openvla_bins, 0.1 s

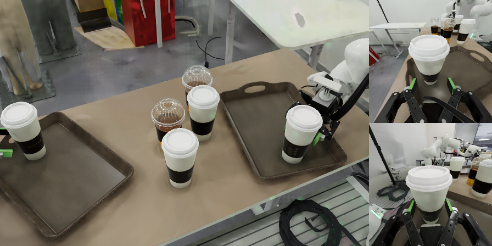R 329 37 1010, -66 64 -40, -75 -47 47, 83. L -490 54 999, 82 3 57, 43 64 -64, 83. Camera 826, 0 -71 -71

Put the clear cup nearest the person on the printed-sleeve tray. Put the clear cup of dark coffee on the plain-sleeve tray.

134 120 134 130 129 126 255 131 138 120 128 123 123 254
